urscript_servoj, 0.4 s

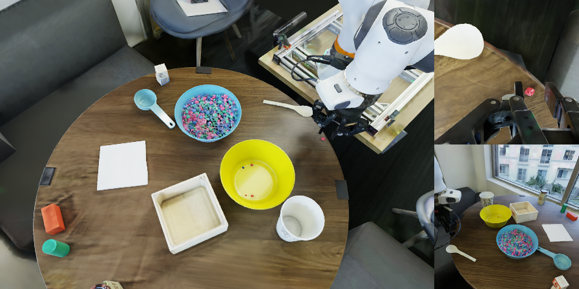R joints 11 -19 14 -150 5 132 0, 376 167 29, 0 0 -100, -32 95 0, 30. Camera 857 247 677, -32 -34 -89, -74 67 1
servoj([0.1845, -0.3232, 0.2359, -2.6104, 0.0878, 2.3059, -0.0070])
rq_move(167)

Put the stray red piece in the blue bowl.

servoj([0.1800, -0.2743, 0.2388, -2.6176, 0.0788, 2.3596, -0.0016])
rq_move(166)
